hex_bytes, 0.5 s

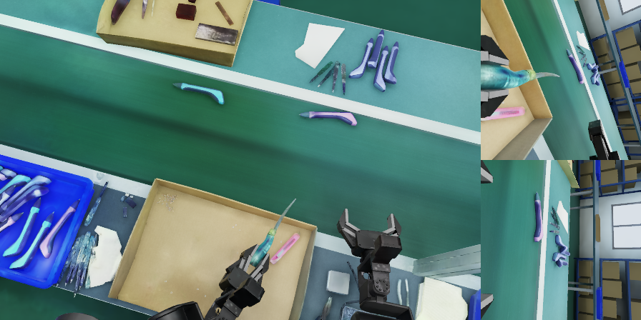R 320 989 230, 10 26 96, 99 2 -11, 107. L 45 1011 118, 48 40 78, 77 24 -60, 28. Camera 1108, 0 94 34, 100 0 0

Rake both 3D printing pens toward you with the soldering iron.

8008008008008008000009316F1AAA74D7B8A9EFFF
